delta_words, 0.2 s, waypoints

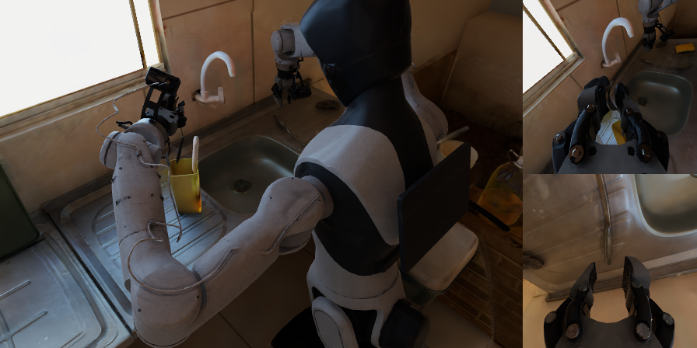R 85 761 1298, 0 100 -1, -92 -1 -39, 38. L -212 498 843, 20 9 98, 93 29 -21, 9. Camera 1000, 0 65 76, 100 0 0

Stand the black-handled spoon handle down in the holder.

R right 0 tipaway 0 open 1 L left 3 down 7 tipaway 1 ccw 1 close 9
